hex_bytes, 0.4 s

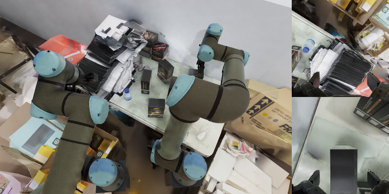R 341 855 709, 0 100 0, -18 0 -98, 88. L -284 632 457, -4 89 45, -100 -2 -7, 87. Camera 1041, 0 86 51, 100 0 0

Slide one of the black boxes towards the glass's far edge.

7ED8168D980080080015980080080080080080000F
